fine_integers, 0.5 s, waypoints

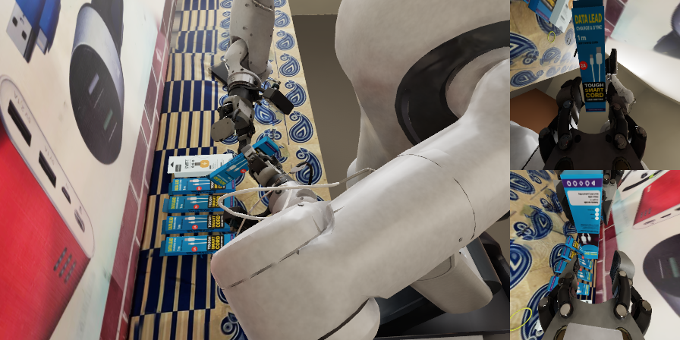R 303 -87 173, 17 97 -19, 62 4 78, 58. L 259 -34 192, 33 -90 -27, 59 -2 80, 42. Camera 288 519 797, -4 -65 -76, -100 5 0
30328,-8738,17306,-8873,-20306,-17847,5814,25911,-3371,19223,16519,8339,-1590,4185

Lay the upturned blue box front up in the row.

30305,-9556,17076,-8962,-20374,-17746,5776,28172,58,16392,19813,7080,-180,3515
